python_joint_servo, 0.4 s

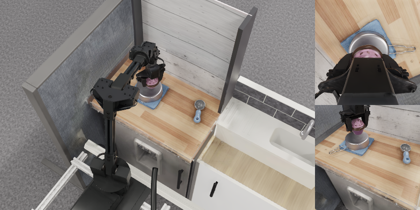R joints 15 17 8 1 66 134, 333 89 87, -2 -1 -100, -86 50 1, 50. Camera -249 -329 1107, 43 29 -86, 55 -84 -1
arm.servo_j([0.260, 0.291, 0.145, 0.012, 1.152, 2.343])
arm.gripper.move(0.050)

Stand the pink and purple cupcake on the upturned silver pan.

arm.servo_j([0.280, 0.292, 0.147, 0.015, 1.140, 2.346])
arm.gripper.move(0.039)
